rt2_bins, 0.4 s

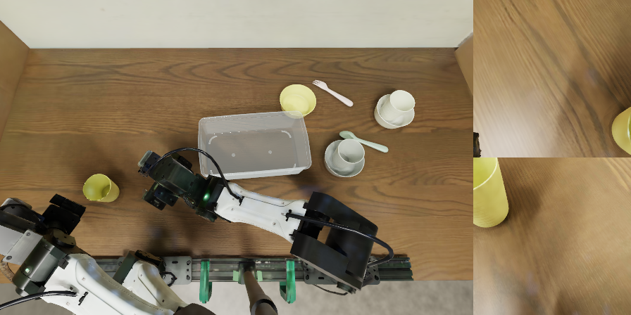R 240 244 117, 34 72 -61, 89 -46 -4, 92. L 115 459 176, 32 58 -75, 88 -47 1, 92. Camera 63 32 788, 32 0 -95, 0 -100 0

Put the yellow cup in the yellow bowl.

0 117 165 121 130 124 147 1 122 153 127 125 130 145 0
